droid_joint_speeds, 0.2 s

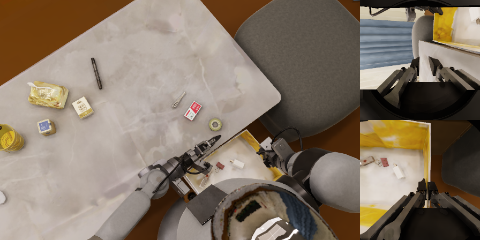R joints 55 -56 -150 116 34 -26 15, 103 -323 -46, 36 -2 -93, 4 -100 4, 5. L joints 30 -59 63 -90 65 -15 -12, 241 -192 71, 1 -96 -29, -1 29 -96, 26. Camera 123 64 1300, 20 -15 -97, -60 -80 0

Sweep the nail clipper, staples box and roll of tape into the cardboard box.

[-0.16, 0.22, 0.36, -0.18, 0.17, 0.15, -0.32, 1.00, -0.18, -0.26, -0.22, 0.50, -0.24, -0.14, -0.05, 0.73]
